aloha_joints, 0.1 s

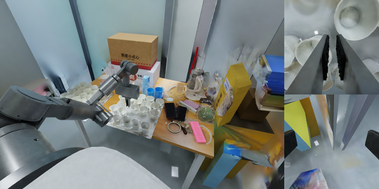R joints 111 -78 -85 -78 17 54 -9, 617 -426 -32, 74 1 -68, 0 -100 -1, 94. L joints -127 -69 101 -82 -26 115 -24, 548 591 97, -1 0 -100, 29 -96 0, 9. Torso joints 200. Base. Head 40 37. Camera 44 38 758, 61 51 -61, 63 -77 -1
[-2.209, -1.202, 1.756, -1.428, -0.452, 2.014, -0.423, 0.09, 1.940, -1.354, -1.478, -1.365, 0.301, 0.938, -0.161, 1.00, 0.200, 0.000, 0.000, 0.000, 0.693, 0.652]

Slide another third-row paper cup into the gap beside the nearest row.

[-2.275, -1.246, 1.801, -1.315, -0.431, 1.959, -0.429, 0.08, 1.940, -1.354, -1.478, -1.365, 0.301, 0.938, -0.161, 1.00, 0.200, 0.000, 0.000, -0.001, 0.692, 0.652]
